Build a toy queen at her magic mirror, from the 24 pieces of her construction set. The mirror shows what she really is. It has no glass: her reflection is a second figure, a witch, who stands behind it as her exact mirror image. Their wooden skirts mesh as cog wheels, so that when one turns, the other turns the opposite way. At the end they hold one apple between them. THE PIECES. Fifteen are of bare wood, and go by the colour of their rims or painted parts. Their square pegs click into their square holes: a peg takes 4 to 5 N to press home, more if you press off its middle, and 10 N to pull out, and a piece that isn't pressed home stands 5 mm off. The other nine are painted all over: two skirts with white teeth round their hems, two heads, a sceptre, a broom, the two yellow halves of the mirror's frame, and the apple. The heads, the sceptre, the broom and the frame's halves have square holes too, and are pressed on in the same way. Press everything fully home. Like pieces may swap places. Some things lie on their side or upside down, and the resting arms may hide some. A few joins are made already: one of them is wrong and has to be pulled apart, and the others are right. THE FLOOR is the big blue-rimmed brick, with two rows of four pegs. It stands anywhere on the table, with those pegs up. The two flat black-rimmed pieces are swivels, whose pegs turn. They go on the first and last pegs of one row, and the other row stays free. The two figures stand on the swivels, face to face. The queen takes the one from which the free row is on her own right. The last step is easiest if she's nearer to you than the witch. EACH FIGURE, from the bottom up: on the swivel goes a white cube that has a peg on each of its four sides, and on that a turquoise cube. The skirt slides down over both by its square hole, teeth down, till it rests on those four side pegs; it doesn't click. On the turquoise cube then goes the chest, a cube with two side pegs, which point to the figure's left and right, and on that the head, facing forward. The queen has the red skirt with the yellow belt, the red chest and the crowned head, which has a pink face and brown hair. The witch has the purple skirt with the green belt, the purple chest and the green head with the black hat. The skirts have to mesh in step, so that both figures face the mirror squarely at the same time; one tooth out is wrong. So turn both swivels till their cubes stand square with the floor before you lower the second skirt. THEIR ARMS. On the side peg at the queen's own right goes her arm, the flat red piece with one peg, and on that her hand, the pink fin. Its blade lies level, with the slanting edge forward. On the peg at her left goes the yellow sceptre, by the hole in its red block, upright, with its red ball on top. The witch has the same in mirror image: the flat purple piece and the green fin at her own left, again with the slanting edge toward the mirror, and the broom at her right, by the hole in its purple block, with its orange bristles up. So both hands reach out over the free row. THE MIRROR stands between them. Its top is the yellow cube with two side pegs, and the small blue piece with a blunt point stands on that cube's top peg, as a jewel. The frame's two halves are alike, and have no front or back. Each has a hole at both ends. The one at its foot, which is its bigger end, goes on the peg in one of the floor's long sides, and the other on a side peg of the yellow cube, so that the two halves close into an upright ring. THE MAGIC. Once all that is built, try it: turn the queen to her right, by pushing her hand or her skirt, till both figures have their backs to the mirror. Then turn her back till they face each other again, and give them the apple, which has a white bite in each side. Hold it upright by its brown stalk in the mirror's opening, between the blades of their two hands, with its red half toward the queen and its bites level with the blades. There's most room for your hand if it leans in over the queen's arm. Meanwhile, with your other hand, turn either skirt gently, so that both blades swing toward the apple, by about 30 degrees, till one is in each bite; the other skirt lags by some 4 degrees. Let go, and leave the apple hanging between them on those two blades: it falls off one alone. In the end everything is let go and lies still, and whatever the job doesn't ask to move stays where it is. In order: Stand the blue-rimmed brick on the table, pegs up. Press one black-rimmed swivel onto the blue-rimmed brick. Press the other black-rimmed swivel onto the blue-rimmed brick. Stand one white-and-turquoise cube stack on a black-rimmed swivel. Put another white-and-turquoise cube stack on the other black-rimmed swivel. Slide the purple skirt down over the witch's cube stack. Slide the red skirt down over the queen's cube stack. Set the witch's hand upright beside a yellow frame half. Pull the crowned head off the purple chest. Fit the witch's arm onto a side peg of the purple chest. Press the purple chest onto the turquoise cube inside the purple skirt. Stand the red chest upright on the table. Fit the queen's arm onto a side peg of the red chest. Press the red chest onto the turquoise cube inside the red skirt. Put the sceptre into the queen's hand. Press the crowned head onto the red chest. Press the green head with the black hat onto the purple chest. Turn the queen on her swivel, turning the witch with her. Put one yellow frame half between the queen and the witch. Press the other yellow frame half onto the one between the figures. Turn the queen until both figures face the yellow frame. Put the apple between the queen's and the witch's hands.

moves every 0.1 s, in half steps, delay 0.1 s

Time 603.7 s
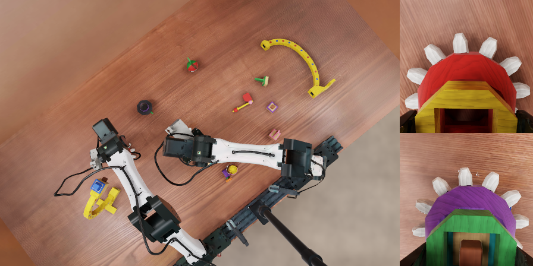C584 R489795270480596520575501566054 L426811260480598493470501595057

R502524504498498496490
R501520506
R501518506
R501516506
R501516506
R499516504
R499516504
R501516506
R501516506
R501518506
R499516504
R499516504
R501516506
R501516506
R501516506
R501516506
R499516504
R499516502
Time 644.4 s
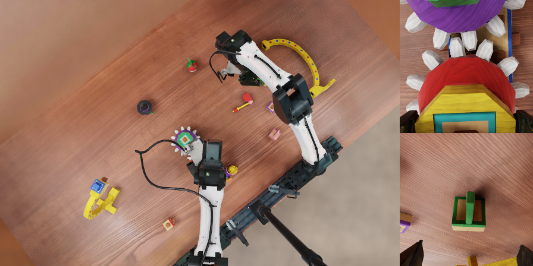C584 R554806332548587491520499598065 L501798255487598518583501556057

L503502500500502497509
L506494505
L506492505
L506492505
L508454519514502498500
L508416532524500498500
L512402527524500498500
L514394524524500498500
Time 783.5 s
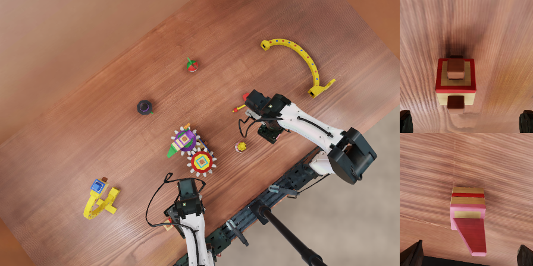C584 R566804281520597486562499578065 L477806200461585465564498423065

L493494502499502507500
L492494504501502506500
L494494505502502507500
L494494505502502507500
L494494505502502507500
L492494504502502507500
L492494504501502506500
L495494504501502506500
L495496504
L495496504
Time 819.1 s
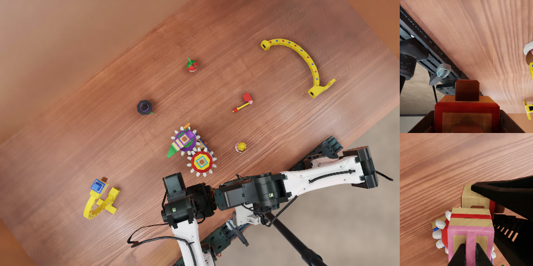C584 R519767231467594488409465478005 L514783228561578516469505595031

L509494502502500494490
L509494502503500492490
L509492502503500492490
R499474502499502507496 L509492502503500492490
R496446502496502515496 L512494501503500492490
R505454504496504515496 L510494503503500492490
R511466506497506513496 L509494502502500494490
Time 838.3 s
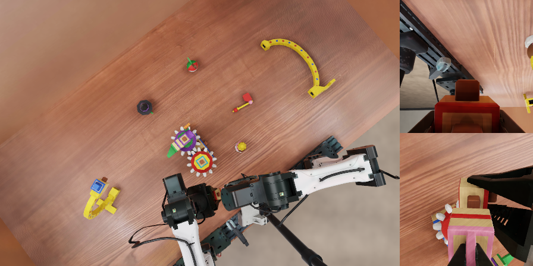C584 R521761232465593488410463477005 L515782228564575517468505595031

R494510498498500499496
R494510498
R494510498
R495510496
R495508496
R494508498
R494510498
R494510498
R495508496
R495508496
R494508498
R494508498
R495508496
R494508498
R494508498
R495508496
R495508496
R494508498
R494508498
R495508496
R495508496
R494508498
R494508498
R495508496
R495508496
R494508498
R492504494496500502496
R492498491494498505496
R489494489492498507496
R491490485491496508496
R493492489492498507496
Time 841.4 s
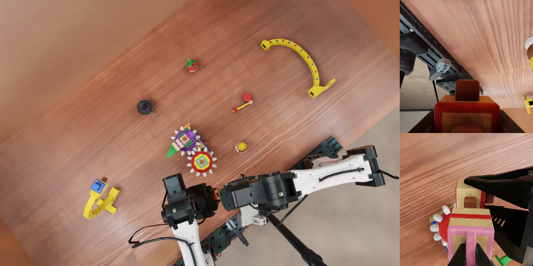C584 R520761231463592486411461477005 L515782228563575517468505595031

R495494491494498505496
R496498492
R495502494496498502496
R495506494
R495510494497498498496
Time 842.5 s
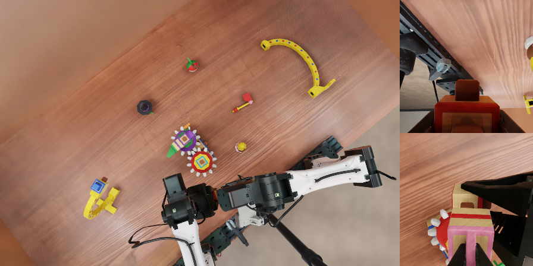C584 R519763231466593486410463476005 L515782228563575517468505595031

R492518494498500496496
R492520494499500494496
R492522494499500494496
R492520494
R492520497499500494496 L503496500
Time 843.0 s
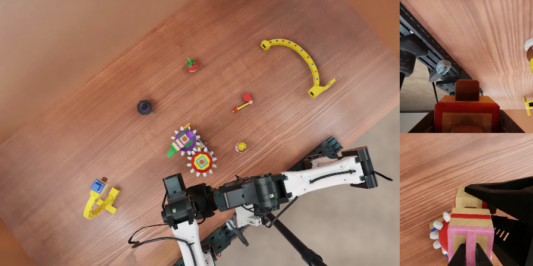C584 R519765230468594486409465476005 L514782228563576517468505595031

R492522497499500494496 L504496501
R491524495499500494496 L504496501
R491522495499500494496 L504496501
R500500500500500500496 L504494501
L506494502
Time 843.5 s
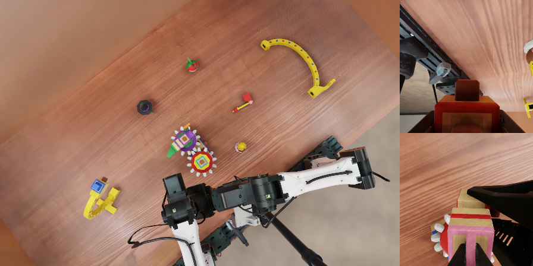C584 R518767230470594486409467476005 L514783227562577516468505595031

L506494502
L506494502
R497496500 L506494502
R496492499499500504496 L506494502
R493490499 L506494502
R491488498498500506496 L506494502
R491492498 L506494502
R491494498 L506494502
R494498498499500504496 L506494502
R494500498499500502496 L506494502
R494504498 L506494502
R492508497 L506494502
R494508495 L506494502
R495508491497498500496 L506494502
R491508498499500502496 L506494502
R488508506502502501496 L505494504
R488508506 L503494502
R488508503 L503494502
R486508502502502504496 L503496502
R492510501502502501496 L505496504
R498514499500500497496 L506496502
R501516498 L504496501
R501516498501500496496 L494504498
R503518500502500494496 L494504498
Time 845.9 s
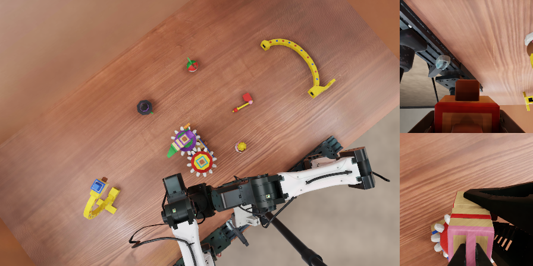C584 R518767230470594486409467476005 L515781228565574518468505595031

R502518501502500494496 L494504498
R502516501 L492504497498500506490
R502518501 L491506498498500506490
R502516501 L491506498498500506490
R502516501 L491506498499500507490
R500516500 L493506499499500507490
R500516500 L491506498498500506490
R502516501 L492506497498500506490
R502516501 L492506497498500506490
R500516500 L492506497498500506490
R500516500 L492506497498500506490
R500516503 L491506498499500507490
R500516503 L491506498498500509490
R500516500 L492506497497500508490
R500516500 L492506497497500508490
R500516500 L491506498499500507490
R500516500 L490506500499500507490
R502516501 L491506498497500508490
R499516502 L491506498497500508490
R500516503 L491506498499500507490
R500516500 L490506500499500507490
R500516500 L491506498497500508490
R500516500 L491506498497500508490
R502516501 L491506498498500509490
R500516503 L491506498499500507490
R502512501501500498496 L496504499499500504490
R500506500500498503496 L500500500500500500490
R503502500499498504496 L504498501500500497490
R502508501 L508494503502500494490
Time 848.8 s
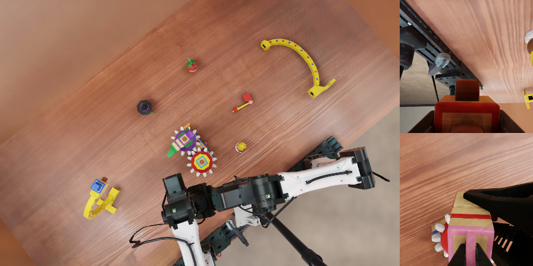C584 R519766230470594486409467475005 L516781228566573518468505595031

R502516501497498500496 L508490503504500495490
R498522499 L506492502
R497526498499498494496 L506490505504502495490
R498528496500498490496 L508484506506502495490
R496528495500500490496 L509484507506502495490
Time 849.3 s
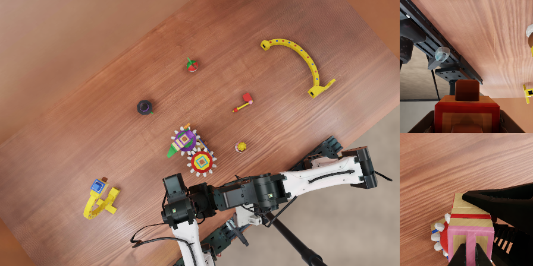C584 R519767231469594486409466474005 L517780229567571519468505595031

R498534493502500491496 L511480509508502493490
R501538493505502494496 L513476510509502492490
R501540496508502493496 L514474511510502490490
R504544498504502495496 L516472512510502490490
R507548498500502497496 L517468514511502489490
R507548501496500492496 L519466515512502484490
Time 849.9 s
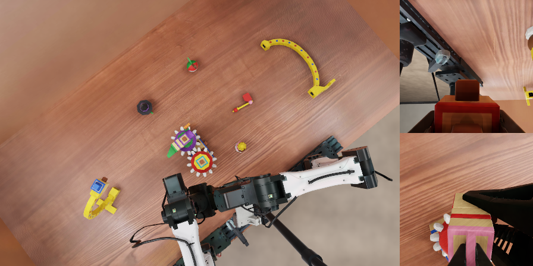C584 R519767230466593486410464475005 L516781228566573518469505595031

R506548505495498486496 L522462517514500483490
R504548501499498479496 L524458518515500481490
R501548498501498476496 L525456517515502481490
R502548494507500478496 L528454516516502479490
R503550492509502482496 L528452519519502479490
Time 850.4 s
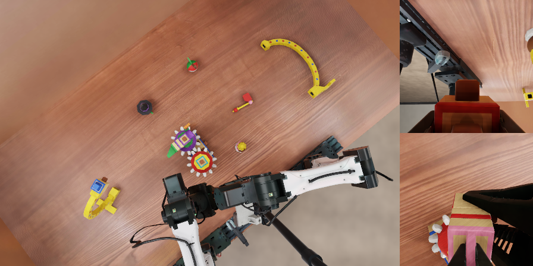C584 R519767230469594485410466474005 L516781228566573518468505594031

R508554496507504488496 L528450519519504479490
R512558497506504489496 L531448519520504478490
R514564501501502488496 L531442522521504476490
R515568504498500483496 L536438523522502472490
R512568504498498476496 L537432524523502470490
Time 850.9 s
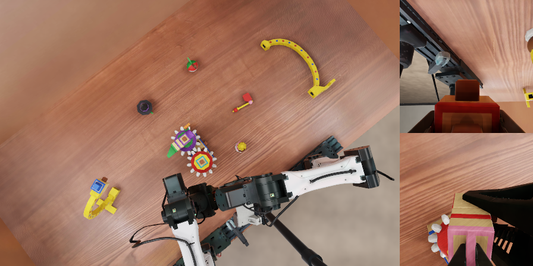C584 R519767230465593486411463475005 L516781228566573518468505595031

R512568501500498474496 L537434524523502470490
R513564500501498476496 L537434524525504471490
R513562500503500477496 L537434524525504471490
R510560500502500478496 L537434524525504471490
R510560500502500478496 L537434524525504471490
R510562500502500478496 L537434524525504471490
R512562501502500478496 L537434524525504471490
R513562500503500477496 L538434522525504471490
R500500500500500500496 L500500500500500500490
R500500500
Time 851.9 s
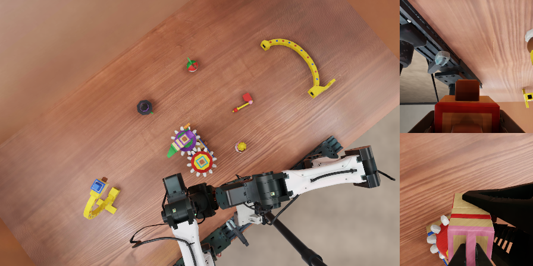C584 R519767231466593484411463474005 L516781228566573518468506594031

R500510500
R500510500
R500504500499500502496 L500500500
R498500499498500506496 L498502499499500502490
R497496500498500503496 L497506498
R494494501494498501496 L494510495496500505490
R491490498497498500496 L492514494495500506490
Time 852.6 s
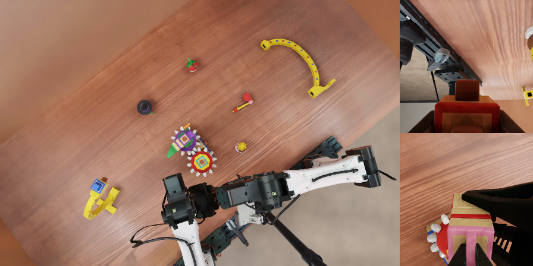C584 R519767231465592484411462474005 L516780229567572519468505594031

R491486495500500500496 L491516493494500508490
R488484496502502504496 L487520490494500511490
R488482496504504511496 L483522489493502512490
R486480499500504513496 L481526488491502515490
R487476497495502514496 L481528488491502515490
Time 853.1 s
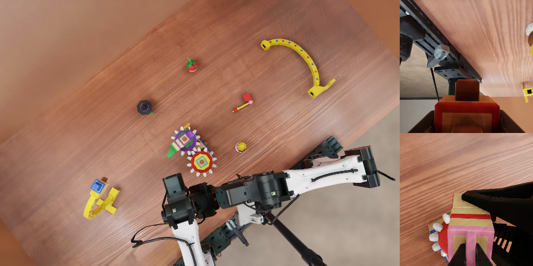C584 R519766231467593485410464474005 L517780229568571519468505594031

R487472497495500514496 L480530487489500517490
R487468497495500516496 L478532486489500517490
R485466496495500516496 L478534483488500519490
R485462496494500518496 L476536482487500520490
R485462496494500518496 L476536482487500520490
R485462496494500518496 L476536482487500520490
R485462496495500516496 L476536482487500520490
R485462496494500518496 L476536482487500520490
R485464496495500516496 L476536482485500519490
R485464496495500516496 L476536482486500517490
R485464496495500516496 L478536483486500517490
R485464496495500516496 L478536483486500517490
R488470496496500512496 L481528485491500515490
R488478496498500506496 L486522489493500512490
R490486497499500502496 L489516491494500511490
R490490497501500498496 L491510495497500508490
R491498498502502494496 L494504498499500504490
R491508498503502490496 L497500500500502503490
R491514498504502488496 L498494503503502502490
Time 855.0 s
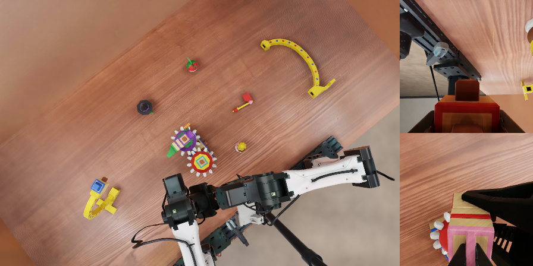C584 R520765231468594485410465474005 L517779229569570520467505594031

R494522498505502486496 L501490506506500499490
R494526501504500485496 L504484508507502498490
R493532502502500484496 L505480509509502495490
R493536499504500478496 L509474512511502493490
R492540497508500473496 L513470513513502490490
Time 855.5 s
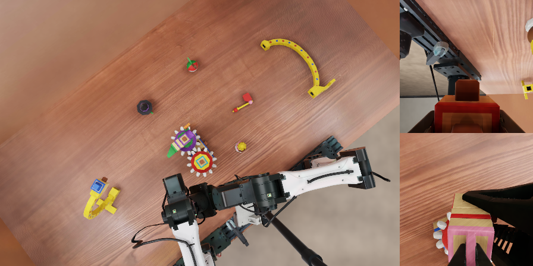C584 R519765231473595486409470473005 L517779229569570520467505594031

R495546494510502480496 L515466514514502488490
R499552492514504488496 L516462515515502487490
R502556497509504495496 L518460516515502487490
R506558502502504497496 L518458516517502485490
R506558505499500489496 L521454516516502482490
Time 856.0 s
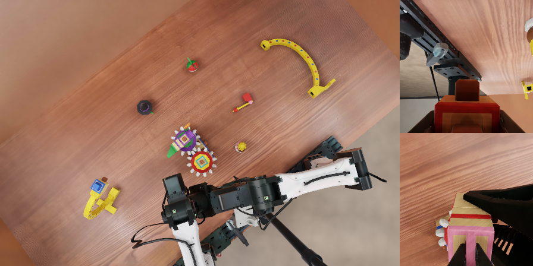C584 R519766231471595488409469473005 L517779229568570520468504595031

R502558507495498481496 L522452517516502479490
R500558503498498473496 L525450520516500479490
R498558499503498467496 L527448521519502479490
R497556498506500469496 L526448518519502479490
R498556499505500474496 L526448518519504479490
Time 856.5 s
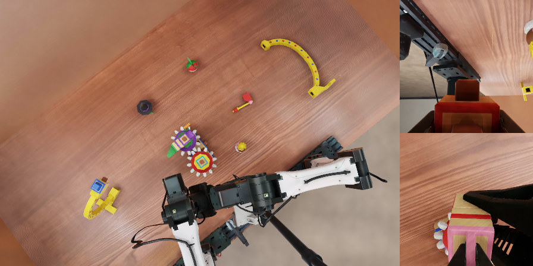C584 R519765231475596486408472472005 L517779229568570520467505594031

R498558499503500477496 L526448518519504479490
R498558499503502480496 L526448518520504480490
R500558497503502480496 L525448520520504480490
R500558497503502480496 L526448518520504480490
R500558497503502480496 L526448518520504480490
R498558499503502480496 L526448518520504480490
R500552500502500481496 L523454516516504482490
R499546502501500483496 L520462513515504484490
R498540503498500486496 L516468512513502487490
R498532503497500488496 L513474510510502490490
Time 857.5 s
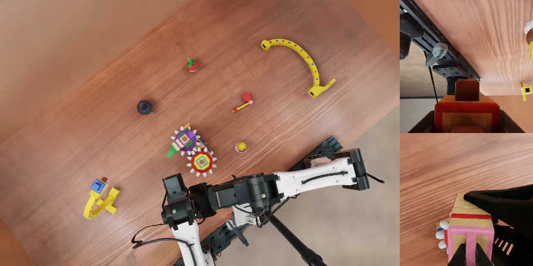C584 R519765231476596486408473472005 L517779229568570520467505594031

R498526506496500489496 L509480507508502493490
R498520506496500492496 L506488505506502495490
R497514508496500492496 L503494502504502498490
R497508508496500495496 L500500500500502500490
R495510506
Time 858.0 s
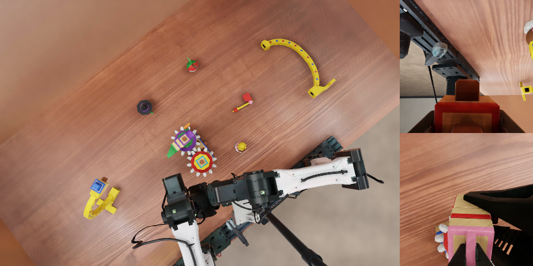C584 R519765231477596482408472472005 L517779229568570521466506594031

R495510506
R495510506
R495510506
R495510506
R495510506
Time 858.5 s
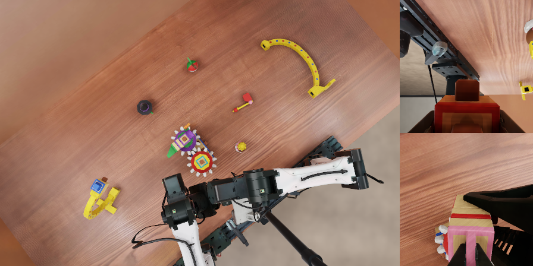C584 R519765232477595481408472472005 L517779229569570521466506594031

R496510505
R495510504
R495510504
R495510504
R495510504
R495510504
R498510503
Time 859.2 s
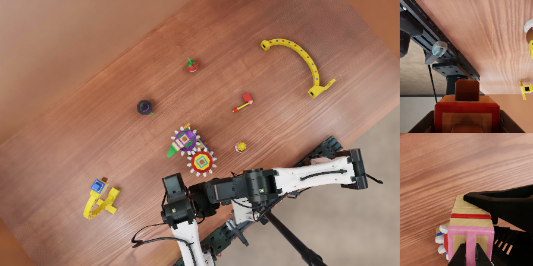C584 R519765232478596481408473472005 L517779229569570520466506594031

R498510503
R497504508496500499496 L498502499
R495500509490498503496 L497506498498500503490
R497498510488498503496 L497506498
R497494508489498501496 L495510494
R496492505488500499496 L495514491498502506490
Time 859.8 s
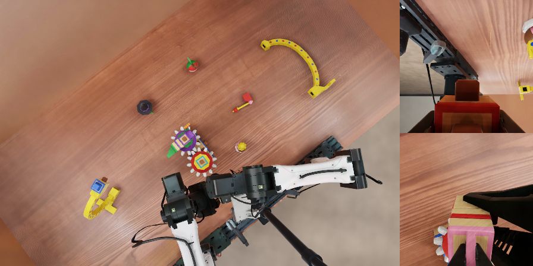C584 R518765233478595477409472471005 L517779230569569521465507593031

R496488502494502498496 L494518488497504508490
R494484501500504497496 L494520488495504509490
R494482501502506504496 L491522485497506510490
R493480499503506510496 L489526484495506514490
R494478501499506512496 L488530483493506515490
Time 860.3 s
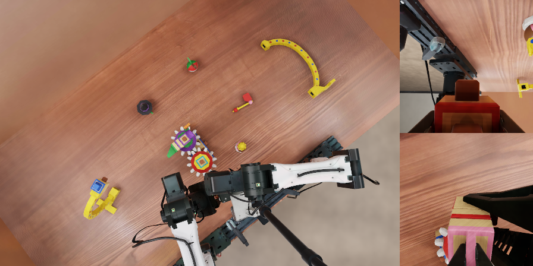C584 R518764233480595476408474471005 L517778230570568521464507593031

R493476502496506512496 L486532482492504517490
R494472501495506514496 L485532481492504517490
R494468501495504514496 L483534479489504517490
R494464501493504515496 L484536478489504517490
R500500500500500500496 L500500500500500500490
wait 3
R499498502499500502514
R499498502499500502511
R499498502500500500506 L498504499
R505500494 L498504499
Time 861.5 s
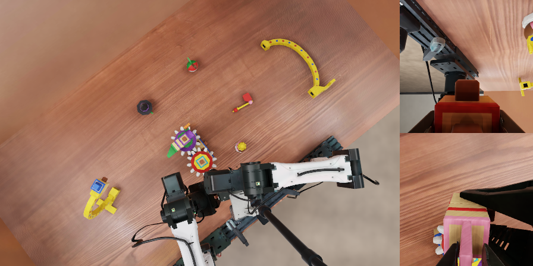C584 R517764234479595476408472472015 L517778230570568521466505594031

R506502492 L497504498494496501490
R508504493 L497504498494496501490
R504480495500498503500 L497504498494496501490
R498458496499498507500 L497504498494496501490
R504444505499502504500 L497504498494494501490
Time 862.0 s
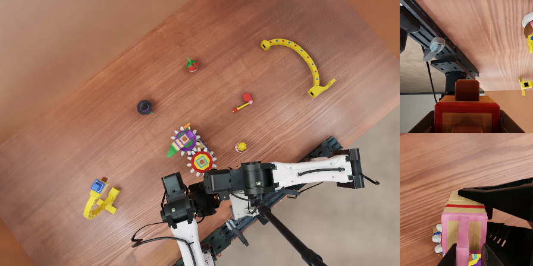C584 R518762234478595476408472472015 L517778231570568522467504594031

R509442512498508503500 L497506498492494501490
R513446525496522499500 L496510495492494501490
R529458538495536491500 L496510495492494501490
R538480552492558484500 L496510495492494501490
R545496560490572480500 L496510495492494501490
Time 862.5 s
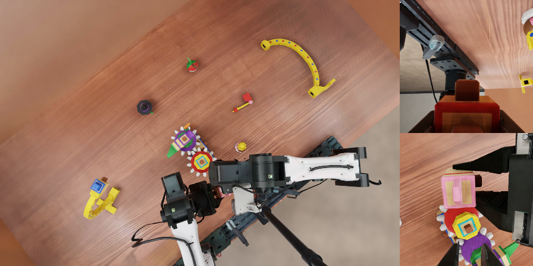C584 R519751242474594479405471488015 L517777231570568522467504594031

R547516567489582479500 L496510495492494501490
R548530568489588479500 L496510495492494501490
R548550568488590476500 L496508495492496501490
R540562566490592477500 L498508493493496502490
R538568568489592479540 L496508495493498502490
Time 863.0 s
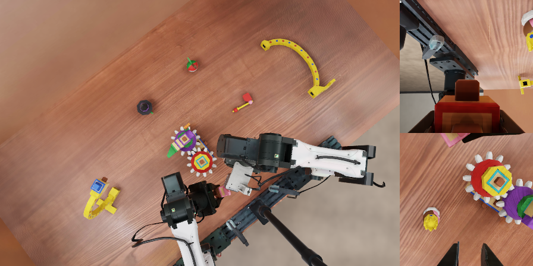C584 R525756258475596488411482543015 L517778231570568522466505594031

R540568566489592479540 L496508495494498501490
R542566566489592481524 L498508496
R542566563489592484506 L498506496
R542574563489592481500 L498506496
R541580562487592477500 L498506496
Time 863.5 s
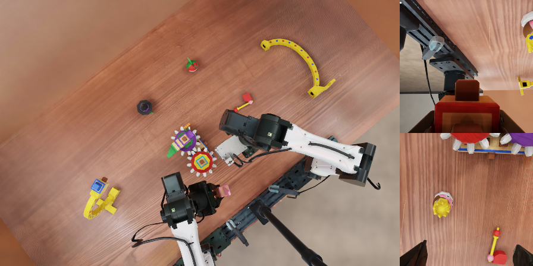C584 R529769274479598497450492586059 L517778231570568522466505594031

R539580563489594479500 L498506496
R538582562489594479500 L498506496
R542582560488594480500 L498506496
R542580560489594481500 L498506496
R542578560491594483500 L500506497
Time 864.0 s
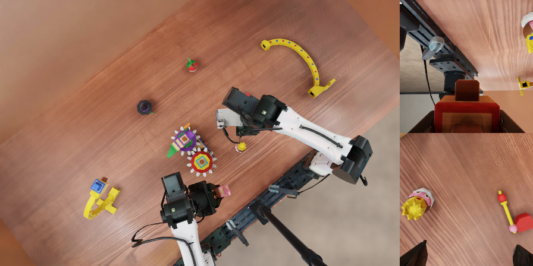C584 R533781290484599503508499600059 L517778231570568521466506594031

R541580558491594483500 L500504497
R541578558491594485500 L500504497
R541578558491594485500 L500504497
R533568561493592489500 L501504498
R525560565496590492500 L502504497
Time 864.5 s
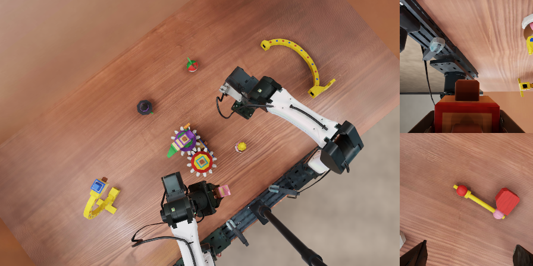C584 R538793307492599507563500578059 L517778231570569521466506594031

R524560551496578492500 L500504497
R522556540499566492500 L500504497
R525552514497546490500 L500504497
R525552494496530489500 L502504497
R524540483493516489500 L502504497
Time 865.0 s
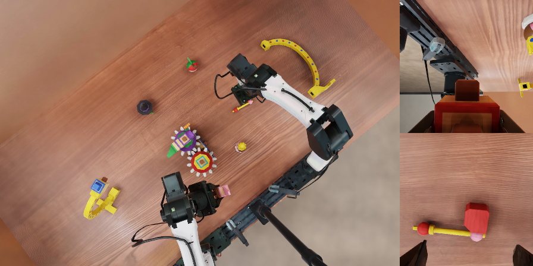C584 R540802317497600509588499548059 L517778231570569521466506594031

R524534476491508488500 L500504497
R520526478493506489500
R517520478495504491500 L500504497
R519520479495502491500 L502504497
R519520479495502491500 L502504497
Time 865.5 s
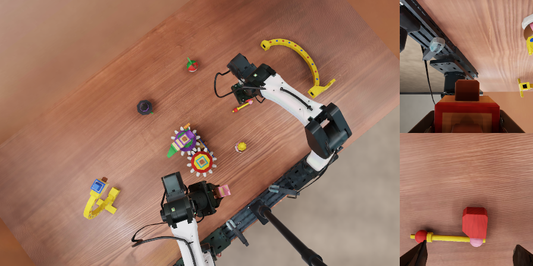C584 R540804317498600509589498545059 L517778231570569521466506594031

R517520478495500491500 L501504498
R517520478495500491500 L500504497
R517520478495500491500
R517520478495500491500
R517520478495500491500 L501504498
R515518481495500494500 L501504498
R510512487496502495500
R506506492
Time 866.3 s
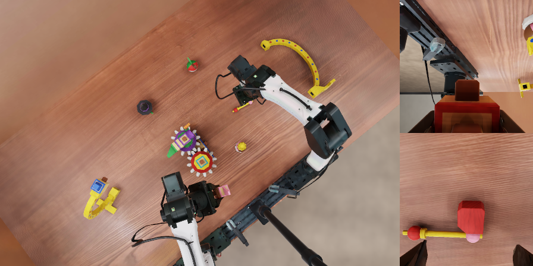C584 R542806315500600507589497544059 L517778231570569521466506594031

R504504495
R504504495
R502504494
R502504494
R502504494
R502504494
R502504494
R502504494
R502504494
R501502496
hold
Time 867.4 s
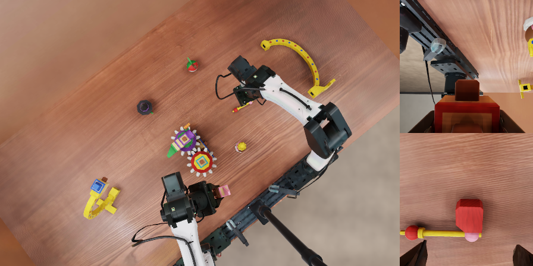C584 R543806315501600507590496543059 L517779230570569521465507594031

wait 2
R497518498502496501500
R495534496503494502500
R496554495504494501500
R498562496503494500500
R503556500
